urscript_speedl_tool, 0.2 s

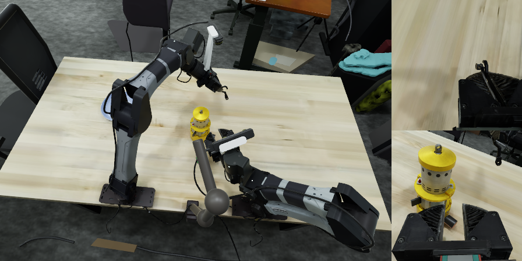R 91 712 403, -28 23 93, 92 -20 33, 28. L 114 641 569, 76 65 -3, 16 -23 -96, 6. Camera 846, 2 87 50, 100 -2 0

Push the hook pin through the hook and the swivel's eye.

speedl(in_tool([-0.054, -0.074, -0.068, 0.04, -0.27, 0.13]), a=5) # right
rq_move(177) # right
speedl(in_tool([0.000, 0.000, 0.000, 0.00, 0.00, 0.00]), a=5) # left
rq_move(255) # left
